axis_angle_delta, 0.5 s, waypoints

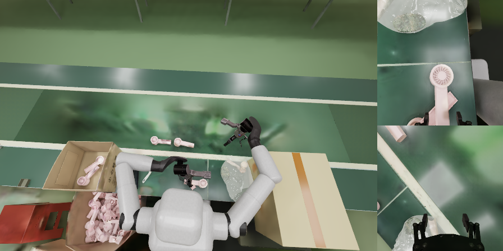R 505 -305 136, -7 28 -96, 73 -64 -24, 71. L 218 -42 97, -11 -26 -96, -99 4 10, 57. Camera 72 -28 1256, 44 2 -90, 5 -100 0

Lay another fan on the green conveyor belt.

right position: 0.0 0.0 0.0
left position: -0.5 -1.3 -0.7; rotation: 0.52 -0.85 -0.07 7.1; gripper: 5.7
